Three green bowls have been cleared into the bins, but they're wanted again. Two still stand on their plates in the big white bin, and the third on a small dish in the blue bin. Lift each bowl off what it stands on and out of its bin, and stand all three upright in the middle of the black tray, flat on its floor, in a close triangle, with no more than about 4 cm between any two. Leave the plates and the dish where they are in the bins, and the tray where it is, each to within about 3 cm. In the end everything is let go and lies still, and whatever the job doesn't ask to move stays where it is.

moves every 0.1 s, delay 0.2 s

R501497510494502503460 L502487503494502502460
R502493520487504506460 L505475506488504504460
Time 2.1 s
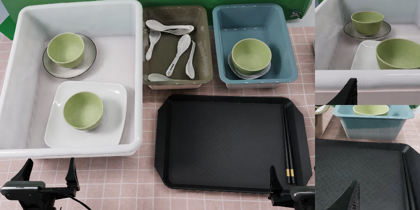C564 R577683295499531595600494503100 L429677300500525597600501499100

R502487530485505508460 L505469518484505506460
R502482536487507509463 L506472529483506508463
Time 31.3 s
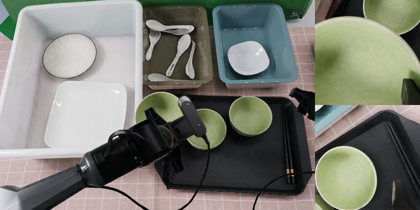C564 R587676328499594534584520449028 L506667307518593533542523412005

L535503482500508500496
L526501489501506500496
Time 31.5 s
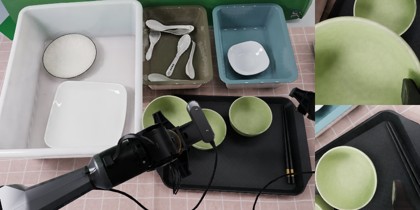C564 R587676328499594534584520449028 L510668304519593532539523411005

L527501489501506499496
L531502487501506499496
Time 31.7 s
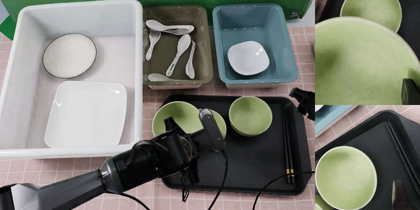C564 R587676328499594534584520449028 L515670302519593531535523409005

L538504483501508499496
L528502488501506499496
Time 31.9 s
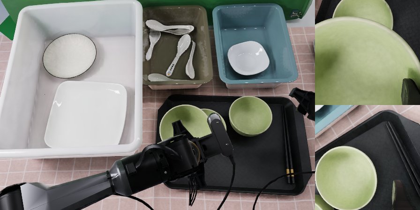C564 R587676328499594534584520449028 L519671300520593530532523408005

L527504489501506499496
L530506489501506499496
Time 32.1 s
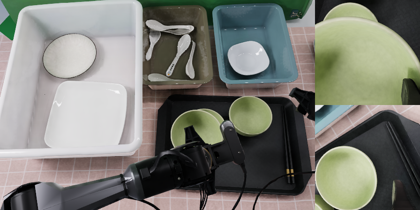C564 R587676328499594534584520449028 L524673297521593529528523407005

L537509486500508499496
L528505489500506499496
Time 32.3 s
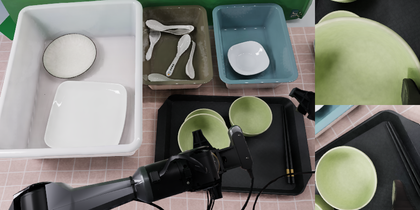C564 R587676329499594534584520449028 L529676295521594528525523406005

L526508491500507500496
L528512492500507500496
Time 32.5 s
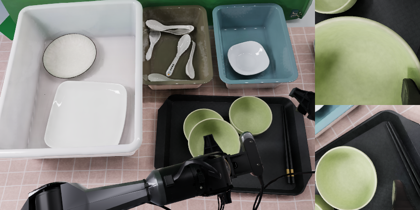C564 R587676329499594534584520449028 L534679293522594527521522405005

L534517492499508500496
L525511493499506500496
